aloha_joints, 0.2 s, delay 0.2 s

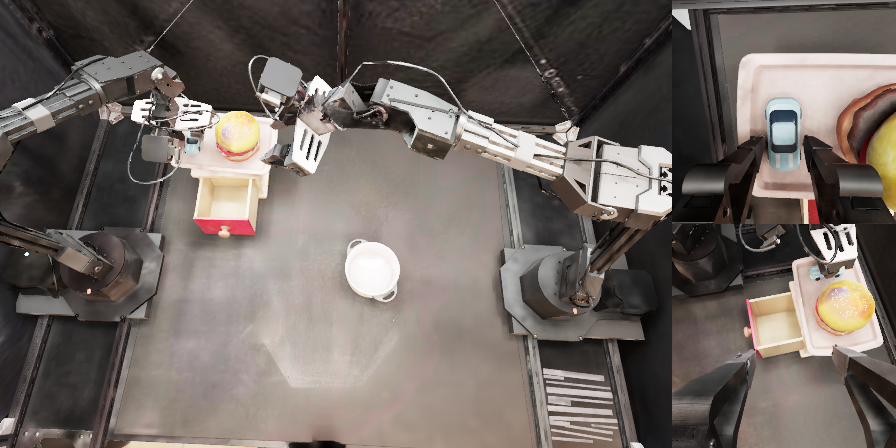R joints -17 15 -19 8 44 -12, 161 107 318, 12 75 -65, 99 -15 0, 58. L joints 58 -7 27 5 68 149, 279 316 139, 5 0 -100, -4 -100 -1, 33. Camera -199 -5 871, 37 0 -93, 4 -100 2
[1.009, -0.121, 0.478, 0.082, 1.182, 2.609, 0.57, -0.291, 0.258, -0.337, 0.135, 0.776, -0.209, 0.99]

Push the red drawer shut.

[1.010, -0.121, 0.478, 0.081, 1.181, 2.614, 0.76, -0.291, 0.258, -0.337, 0.135, 0.776, -0.209, 1.00]
